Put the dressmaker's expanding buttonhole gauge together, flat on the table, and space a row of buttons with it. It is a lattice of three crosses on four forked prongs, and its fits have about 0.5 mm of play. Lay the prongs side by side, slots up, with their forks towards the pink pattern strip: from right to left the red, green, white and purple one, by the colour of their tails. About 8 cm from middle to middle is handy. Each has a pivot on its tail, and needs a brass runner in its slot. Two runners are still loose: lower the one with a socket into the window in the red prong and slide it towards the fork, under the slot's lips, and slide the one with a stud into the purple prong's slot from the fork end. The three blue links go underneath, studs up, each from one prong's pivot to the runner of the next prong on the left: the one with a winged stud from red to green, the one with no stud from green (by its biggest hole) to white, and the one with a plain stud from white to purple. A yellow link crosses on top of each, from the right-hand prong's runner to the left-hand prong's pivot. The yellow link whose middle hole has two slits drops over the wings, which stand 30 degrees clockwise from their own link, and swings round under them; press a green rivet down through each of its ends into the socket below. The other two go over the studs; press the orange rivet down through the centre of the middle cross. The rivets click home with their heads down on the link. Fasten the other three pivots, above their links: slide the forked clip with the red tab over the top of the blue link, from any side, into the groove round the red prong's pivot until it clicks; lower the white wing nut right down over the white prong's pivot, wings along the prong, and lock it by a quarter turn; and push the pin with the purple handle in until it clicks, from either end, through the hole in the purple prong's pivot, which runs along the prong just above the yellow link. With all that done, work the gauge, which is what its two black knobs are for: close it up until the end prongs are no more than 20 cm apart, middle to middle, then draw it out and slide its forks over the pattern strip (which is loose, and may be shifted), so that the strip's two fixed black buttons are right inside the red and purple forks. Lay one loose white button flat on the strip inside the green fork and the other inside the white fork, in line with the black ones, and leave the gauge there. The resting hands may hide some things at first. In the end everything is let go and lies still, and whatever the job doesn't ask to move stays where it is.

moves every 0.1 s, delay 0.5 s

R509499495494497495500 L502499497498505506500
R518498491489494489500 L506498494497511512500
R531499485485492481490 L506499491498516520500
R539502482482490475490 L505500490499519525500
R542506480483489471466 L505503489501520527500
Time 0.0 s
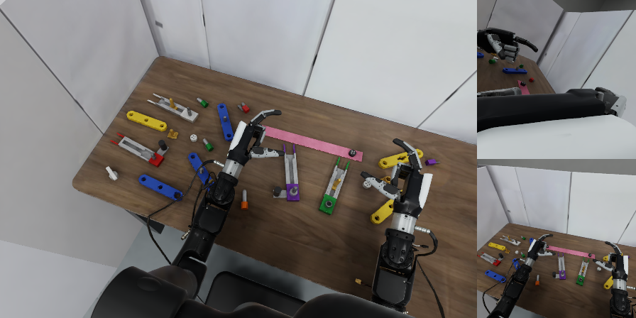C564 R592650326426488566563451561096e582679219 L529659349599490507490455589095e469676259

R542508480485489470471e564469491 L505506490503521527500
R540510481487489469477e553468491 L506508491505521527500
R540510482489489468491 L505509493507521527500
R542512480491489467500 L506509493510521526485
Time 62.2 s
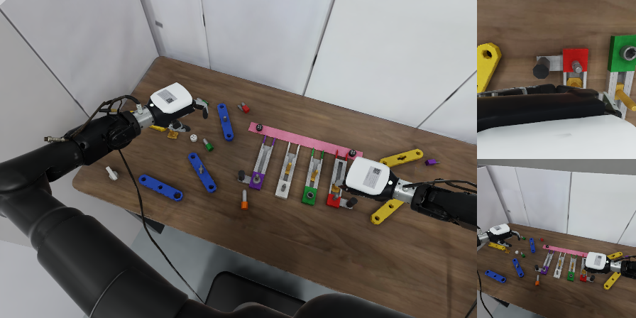C564 R581683317499600496406500535000e636602263 L471662361539592501579466552048e407608291

R501501502
hold
hold
hold
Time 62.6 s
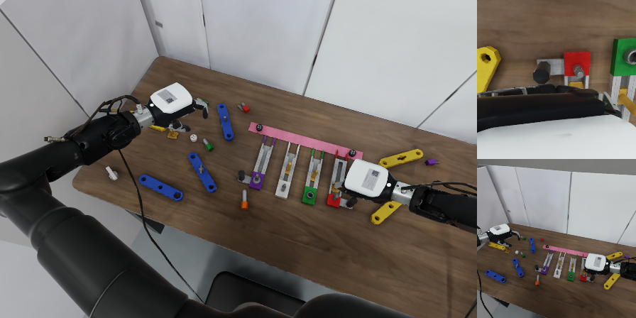C564 R581685316499600496406501535000e636603263 L471662361539592501579466552048e407608291

hold
hold
R491499502
R483499504501500501500
R477501503
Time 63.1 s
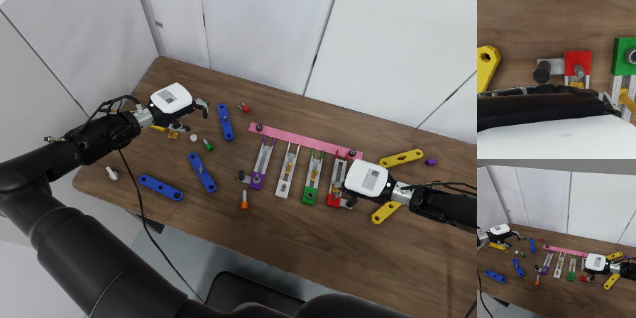C564 R581685316499600496406501535000e636603263 L471662361539592501579466552048e407608291

R476501501
R486510499
R495516499
R500512502
R501504505
R500499506
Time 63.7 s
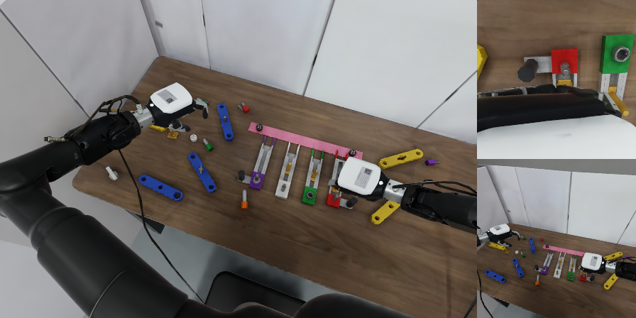C564 R576685319500600498406500535000e634605266 L471662361539592501579466552048e407608291

R500498505
R500498506
R501498506
R501498507
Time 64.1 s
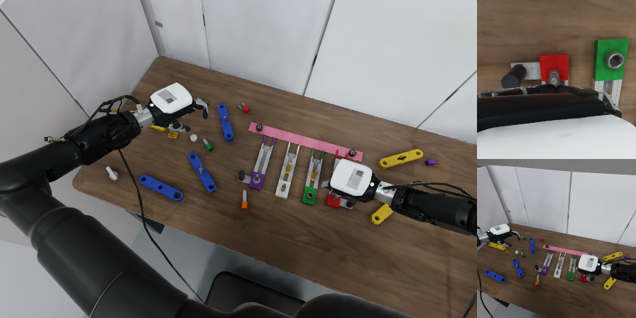C564 R574689319499600497407500536000e632608267 L471662361539592501579466552048e407608291

R501498507
R501498507
R501497507
R501497507
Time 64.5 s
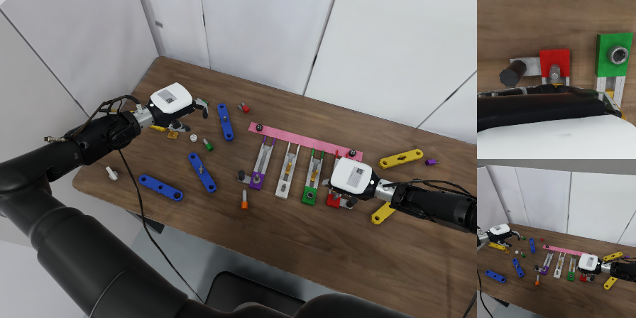C564 R574690320500600497406501535000e631608268 L471662361539592501579466552048e407608291

R501497508
R501498507
R501498507
R501498507
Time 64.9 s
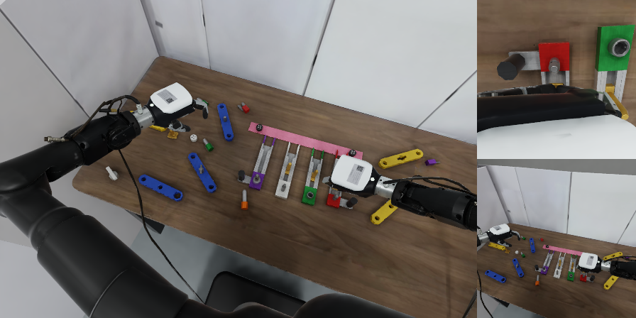C564 R575690323499600497406501535000e630609269 L471662361539592501579466552048e407608291

R501497507
R500497507
R501497508
R501497508
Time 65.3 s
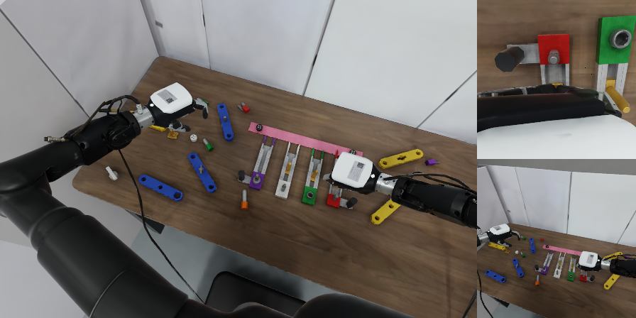C564 R576690325499600497406501535000e630609270 L471662361539592501579466552048e407608291

R501497508
R501499501
R501501494
R500492494
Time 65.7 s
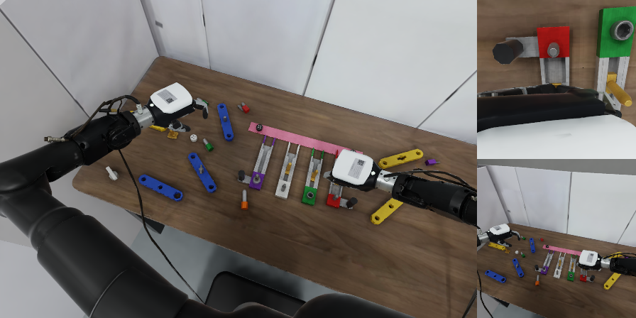C564 R576690326500600497406501535000e629609270 L471662361539592501579466552048e407608291

R499481497
R507485498
R512491499
R515498497
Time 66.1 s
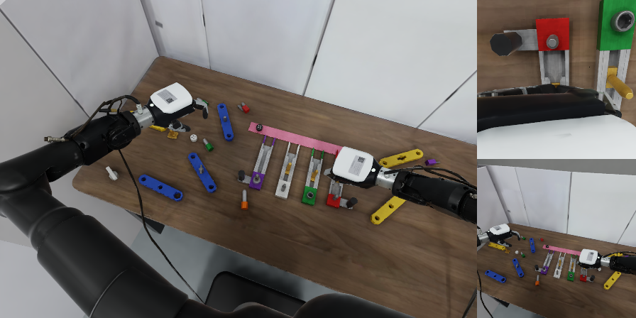C564 R577690328499600497406500535000e628609271 L471662361539592501579466552048e407608291

R510500496
R509500497e501494500
R509499498e501493500
R510499498
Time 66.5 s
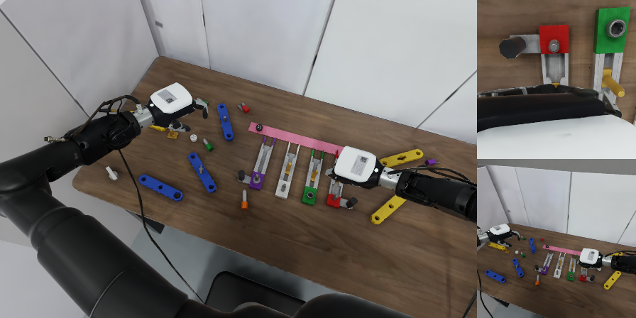C564 R577686327499600497406500535000e630606270 L471662361539592501579466552048e407608291

R509496500
R509496499
R508498499
R505498499
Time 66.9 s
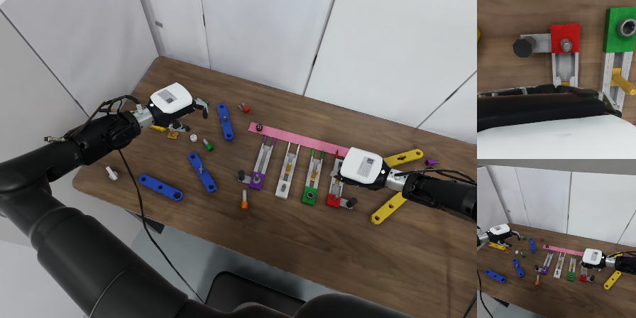C564 R580686325499600497406500535000e631605269 L471662361539592501579466552048e407608291

R503499499
R502499499
hold
hold
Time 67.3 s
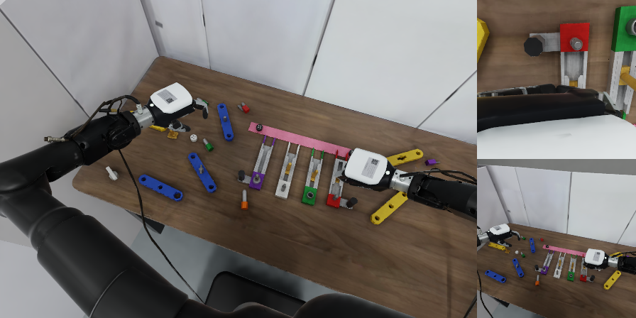C564 R583685325499600497406500535000e632604268 L471662361539592501579466552047e407608291

hold
hold
hold
hold
hold
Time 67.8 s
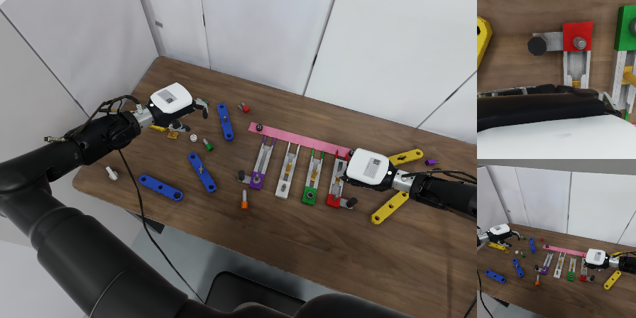C564 R584685325498600497407500535000e632604268 L471662361539592501579466552047e407608291

R490499503
R481499505
R475499505
R472500504
R483509502
R493518500
R499513502
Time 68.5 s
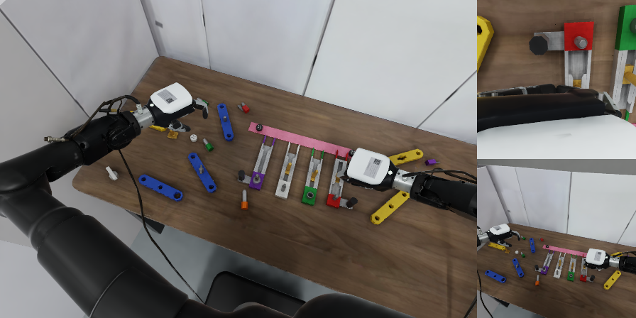C564 R583685325499600497407500536000e632604268 L471662361539592501579466552047e407608291

R500506504
R499501506
R498500506
R498500506
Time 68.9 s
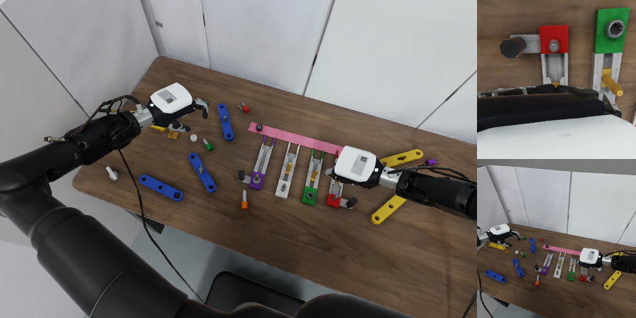C564 R576686327499600497406500535000e629605271 L471662361539592501579466552047e407608291

R499500506
R499500507
R500500507
R500501507
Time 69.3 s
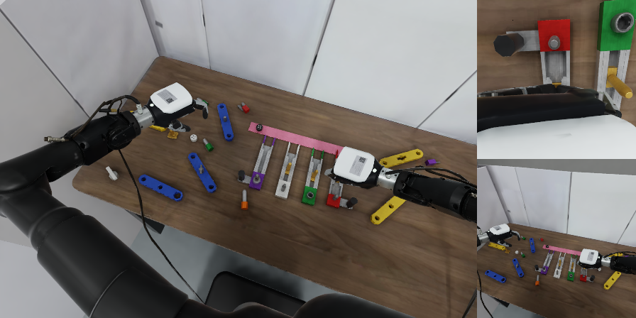C564 R577689328499600497406501535000e628607272 L471662361539592501579466552047e407608291

R500501506
R499502506e492498507
R499503505e491498507
R500503505
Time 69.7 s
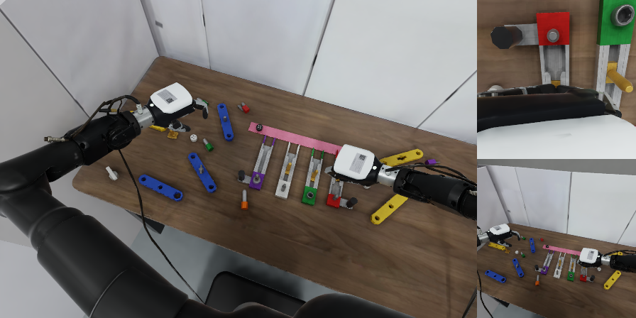C564 R577689330499600497406500535000e627608273 L471662361539592501579466552047e407608291

R501502506
R501502506
R501502506
R500502506
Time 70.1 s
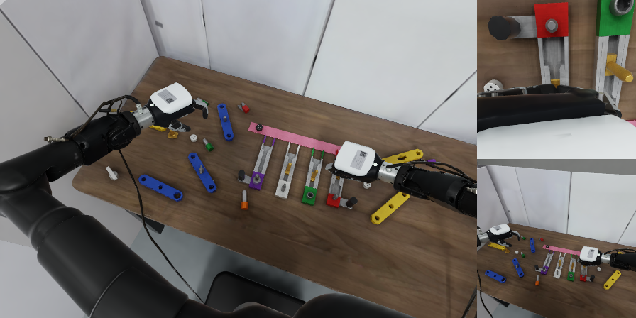C564 R578688333498600497406499535000e625608274 L471662361539592501579466552047e407608291

R500502506
R500502506
R500502506e491499507
R500502501e493496505
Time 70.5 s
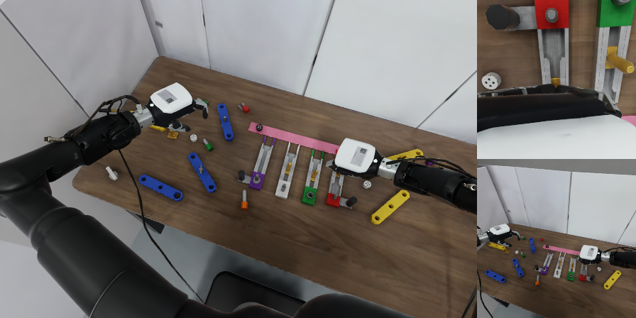C564 R578688335499600498406500535000e624607276 L471662361539592501579466552047e407608291

R501503495
R500494494
R498486496
R506488498
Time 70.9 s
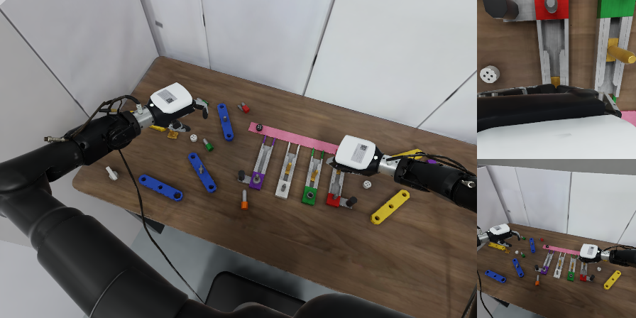C564 R579688337498600498406499535000e622608277 L471662361539592501579466552047e407608291

R511493500
R513499498
R509501497
R507501497
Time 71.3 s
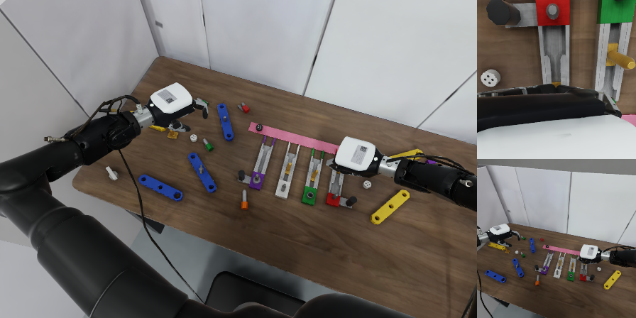C564 R579688336499600497406500534000e621606278 L471662361539592501579466552047e407608291

R507501498e498495502
R508501498e498495502
R510502498
R506499500
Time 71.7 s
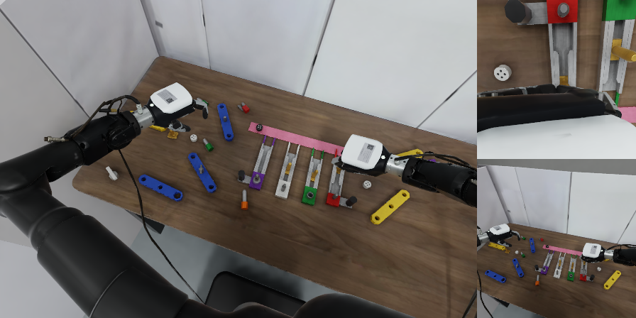C564 R582684335499600498406500535000e624603276 L471662361539592501579466552047e407608291

R504499500
R503499500
hold
hold
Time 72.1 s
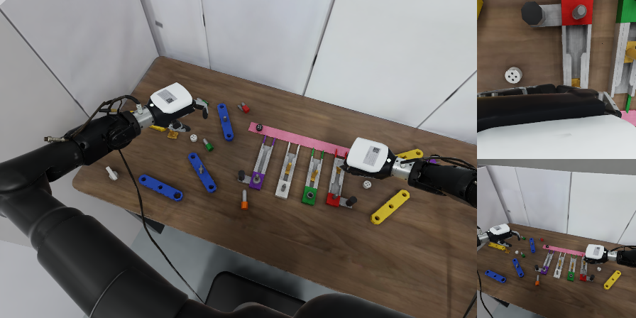C564 R586686333499600497406500535000e624602276 L471662361539592501579466552047e407608291

hold
hold
R490500502
R481500504
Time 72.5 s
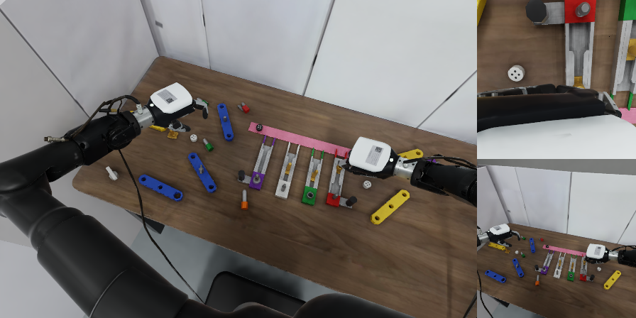C564 R587685334499600497406500535000e624602276 L471662361539592501579466552047e407608291

R475500505
R473501504
R483509503
R494517500
R499514502
R500508503
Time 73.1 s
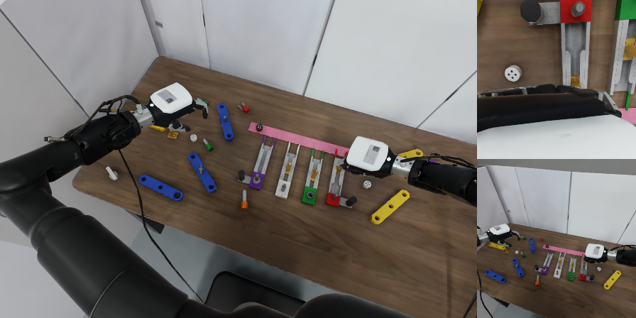C564 R584685334499600497407501536000e623602276 L471662361539592501579466552047e407608291

R499503506
R499501506
R500501507
R500502506
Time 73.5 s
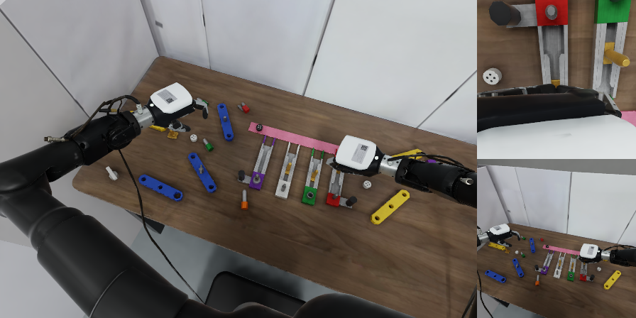C564 R579687336499600497406500535000e620604279 L471662361539592501579466552047e407608291

R500502506
R500502506
R500502506
R500503507
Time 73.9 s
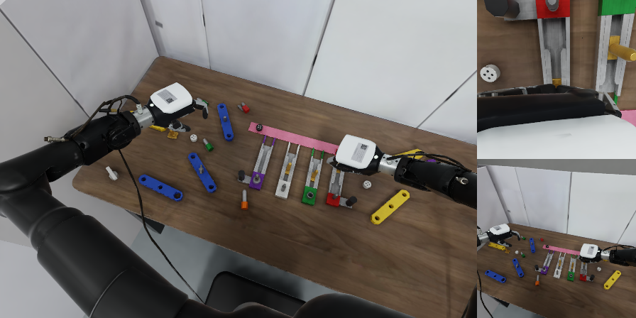C564 R580688337499600498406500535000e619605279 L471662361539592501579466552047e407608291

R500503507
R500503507
R500503506
R501503506
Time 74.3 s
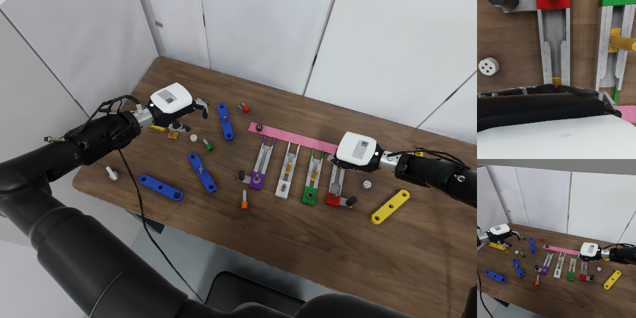C564 R580688340499600497406500535000e618606280 L471662361539592501579466552047e407608291

R501503506
R501504506
R500503506
R500503506
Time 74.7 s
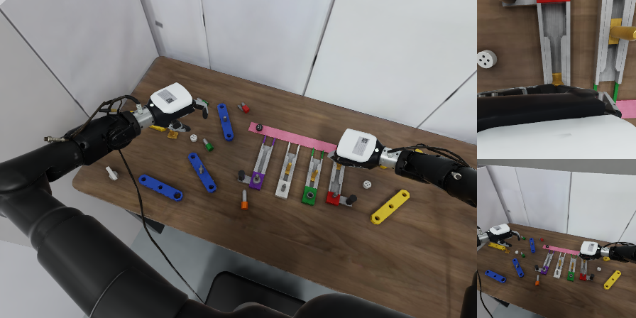C564 R581688342499600498406500535000e616608281 L471662361539592501579466552047e407608291

R499502502
R498501497
R498493495
R497486495
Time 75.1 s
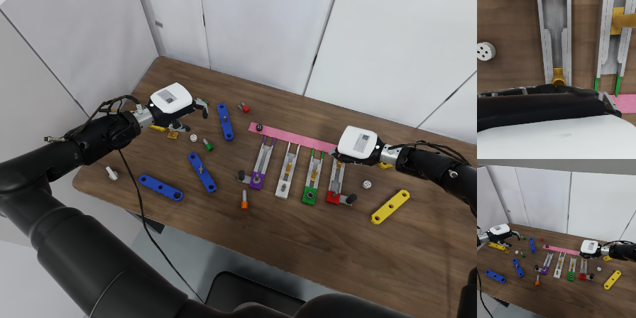C564 R582688345499600498406500535000e615609281 L471662361539592501579466552047e407608291

R505489496
R511493499
R514499498
R510502498
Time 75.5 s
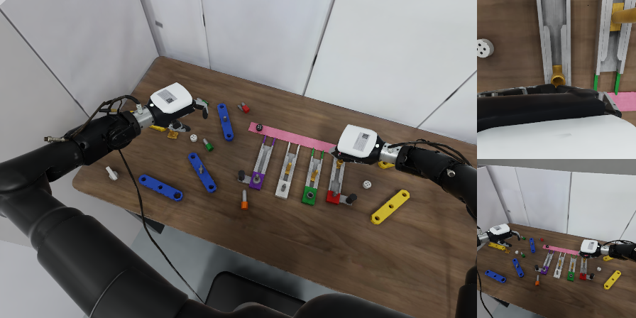C564 R582688345499600498406500535000e615610282 L471662361539592501579466552047e407608291

R508501498e500498500
R507501498e500498500
R508501498
R507499500
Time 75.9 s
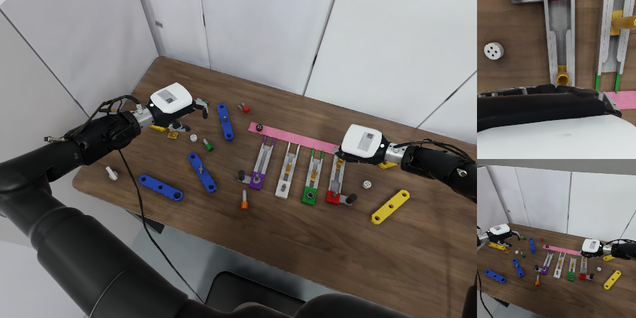C564 R584685343499600497406500535000e617606281 L471662361539592501579466552047e407608291

R508498500
R507500500
R504501500
hold
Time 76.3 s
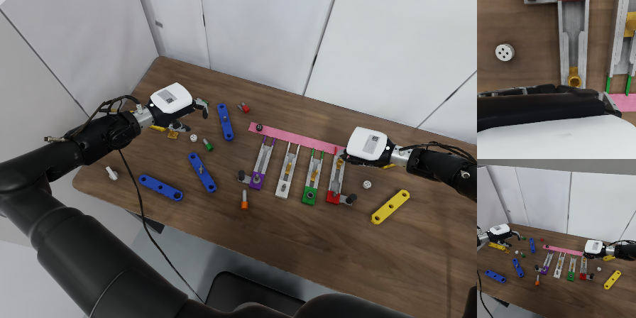C564 R587685342499600497406500535000e618606280 L471662361539592501579466552047e407608291

hold
hold
R490501501
R480500503
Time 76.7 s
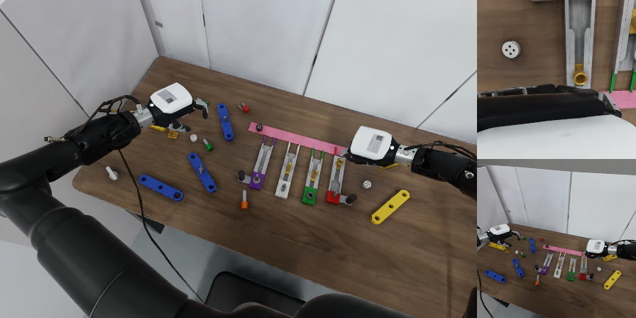C564 R589684342499600497406500535000e619606280 L471662361539592501579466552047e407608291

R476501504
R473501504
R484509502
R493517500
R498514502
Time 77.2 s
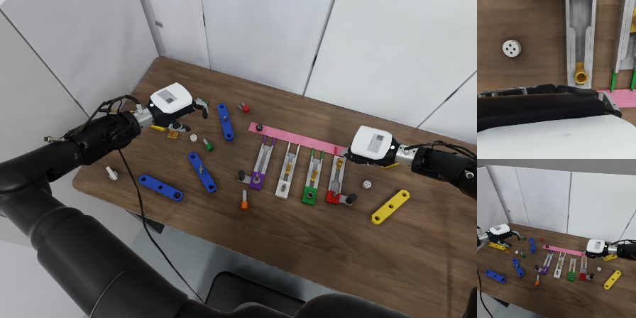C564 R589685342499600497407500536000e618606280 L471662361539592501579466552047e407608291

R500508503
R500503505
R500503505
R500502506
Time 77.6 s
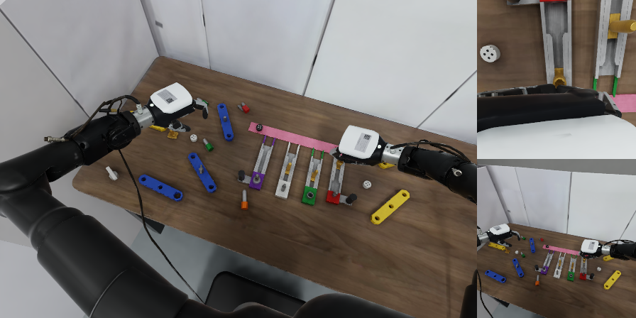C564 R582686343499600497406500535000e616606282 L471662361539592501579466552047e407608291

R500501506
R500501507
R500502507
R501503505
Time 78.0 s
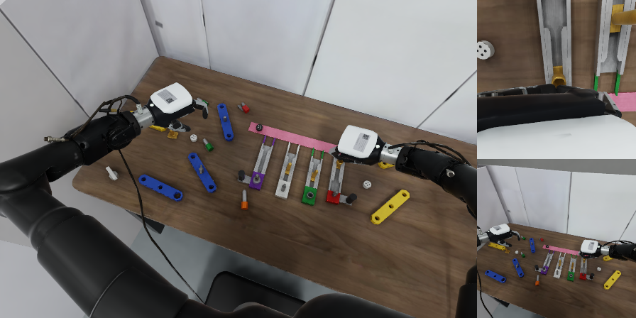C564 R582688345499600498406500535000e614609282 L471662361539592501579466552047e407608291

R501504503500499497500
R501503501
hold
R499499501
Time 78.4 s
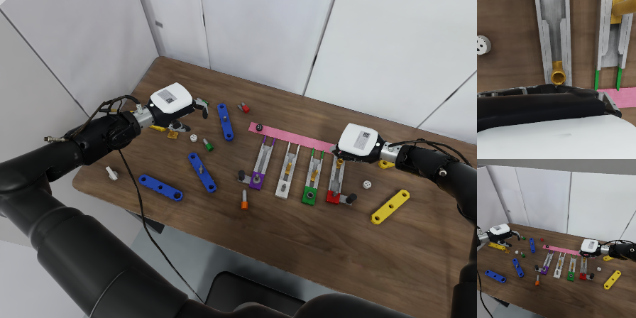C564 R583689347498600498407499537000e611611284 L471662361539592501579466552047e407608291

R498499502
R498499502
R498499501
hold
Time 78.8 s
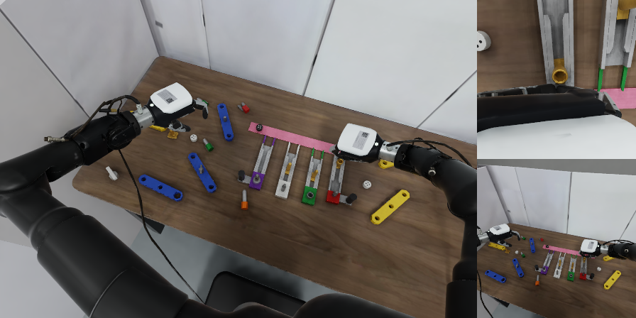C564 R583690348501600498407501536000e607611286 L471662361539592501579466552047e407608291

hold
hold
hold
R501500499
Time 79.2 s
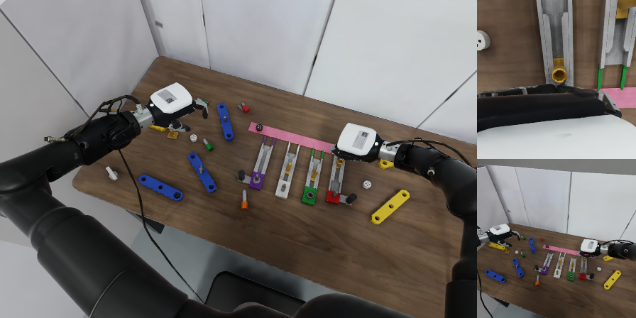C564 R583690348501600498407501536000e606611286 L471662361539592501579466552047e407608291

R502500497
R503500497
R504500497e513500494
R505499497e516498493
R502495499501503501500
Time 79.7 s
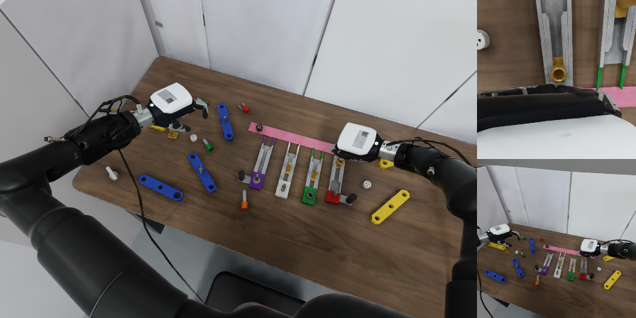C564 R583689348500600498407501536000e606610286 L471662361539592501579466552047e407608291

R501500494
R500503491
R501501495e512502494
R501501495e513503493
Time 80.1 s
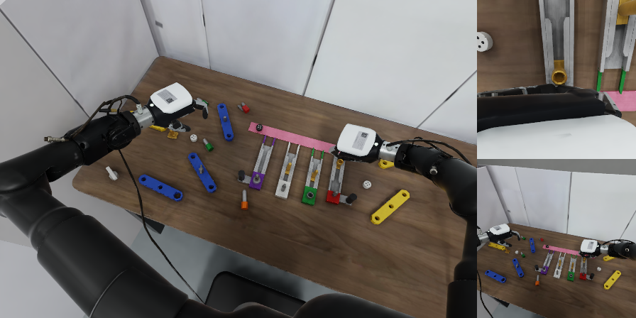C564 R583689347501600498406502534000e608610285 L471662361539592501579466552047e407608291

R500499496
R501501493
R501501494
R502501494
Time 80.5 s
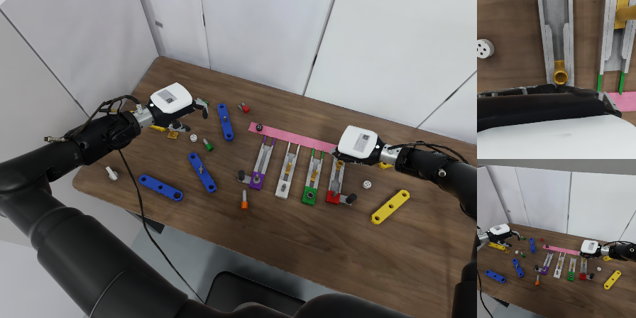C564 R583689345501600498407501536000e611608284 L471662361539592501579466552047e407608291

R502503494
R502503495
R503503497
R503503498
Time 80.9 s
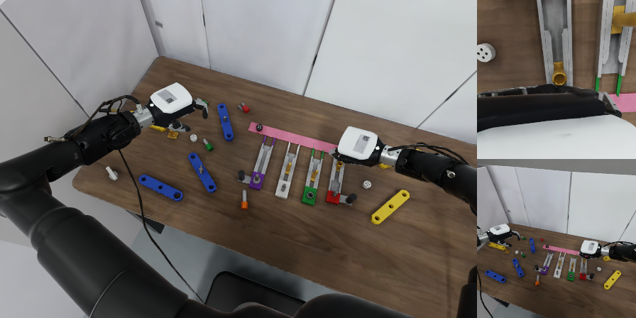C564 R582688344499600499407500537000e614608282 L471662361539592501579466552047e407608291

R503503498
R503502498
R503502499
R502501499
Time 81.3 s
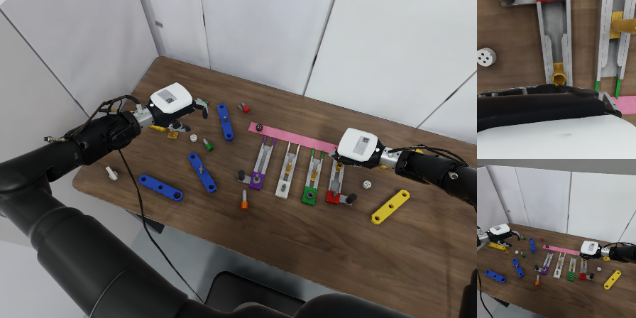C564 R582688343499600499407499537000e615607282 L471662361539592501579466552047e407608291

R502501500
R502501500
R502501499
hold
R501501497
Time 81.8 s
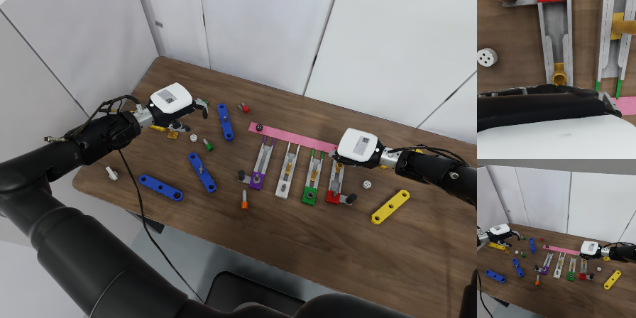C564 R582688343500600499407500536000e615606282 L471662361539592501579466552047e407608291

R500501495
R499501494
R498501492
R498501494
R498501496
R498501498
R498501498
R498501498
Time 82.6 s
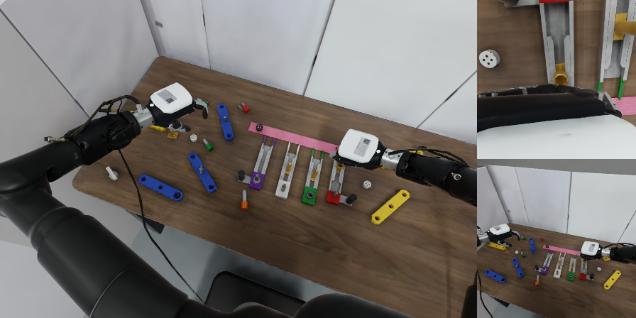C564 R582688342500600500407501537000e616606281 L471662361539592501579466552047e407608291

R498501498
R498501498
R498501498
R498501498
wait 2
R500501504
R501502508
R501502509
R500504506
R500506504
R501506500
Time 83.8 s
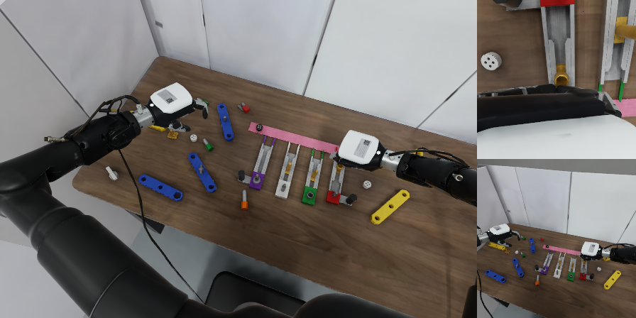C564 R582688341501600499407501537000e617605281 L471662361539592501579466552047e407608291

R501507497
R501506496
R501506494
R501506493e506503496
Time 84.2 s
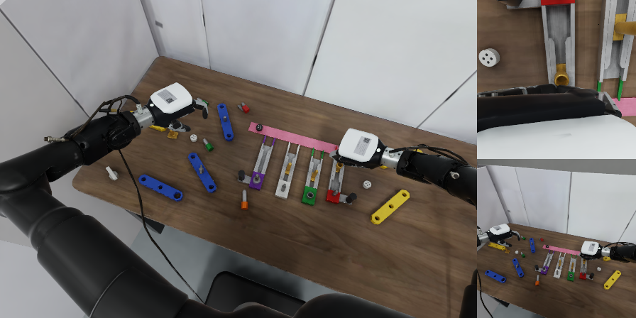C564 R582688343500600498407500536000e616606281 L471662361539592501579466552047e407608291

R501506493e506503496
R500506493
R500506494
R501506495
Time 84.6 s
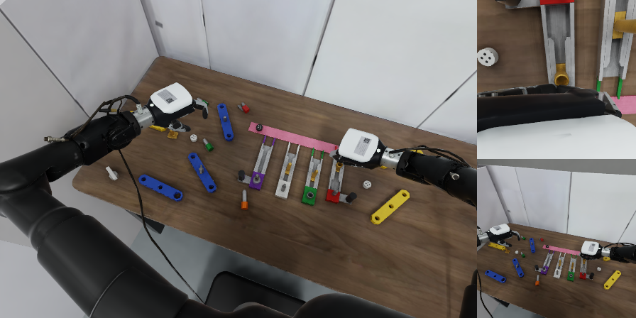C564 R582688343499600500407499537000e616607281 L471662361539592501579466552047e407608291

R502506496
R501507496
R501506496
R501506496
